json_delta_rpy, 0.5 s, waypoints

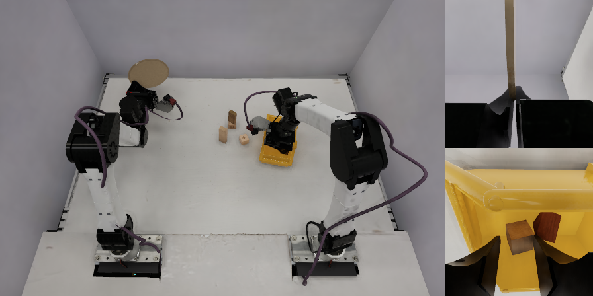R 358 -218 45, 5 16 -99, 99 -16 2, 41. L 562 340 159, 100 -1 -2, -2 0 -100, 5. Camera -115 15 870, 49 0 -87, 0 -100 0

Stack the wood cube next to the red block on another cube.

{"right": {"position": {"x": -4.2, "y": 2.9, "z": 0.2}, "rotation": {"roll": 0.6, "pitch": 1.9, "yaw": 0.0}, "grip": 0.50}, "left": {"position": {"x": 0.0, "y": -0.1, "z": -0.2}, "rotation": {"roll": 0.0, "pitch": 0.1, "yaw": 0.0}, "grip": 0.00}}
